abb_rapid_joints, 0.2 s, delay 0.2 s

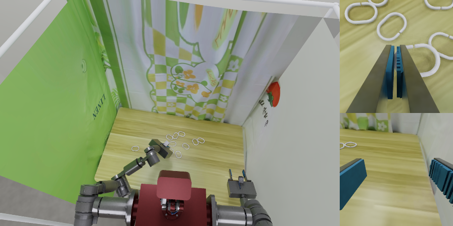R joints 47 -93 81 123 -35 -14 -155, 286 -397 115, 93 -1 -37, 1 -100 5, 74. L joints -107 -101 146 -98 3 86 -20, 445 48 44, 42 -34 -84, -62 -78 1, 3. Camera -97 14 1341, 54 3 -84, 7 -100 1
T_ROB_R: MoveAbsJ [47.3,-92.8,81.2,122.8,-34.6,-14.1,-154.8], vmax, fine, tool0;
T_ROB_R: g_MoveTo 74.0;
T_ROB_L: MoveAbsJ [-107.1,-101.5,146.1,-97.6,2.6,86.0,-20.0], vmax, fine, tool0;
T_ROB_L: g_MoveTo 2.7;

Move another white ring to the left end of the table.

T_ROB_L: MoveAbsJ [-109.1,-99.6,146.1,-101.4,0.3,89.2,-20.6], vmax, fine, tool0;
T_ROB_L: g_MoveTo 0.0;
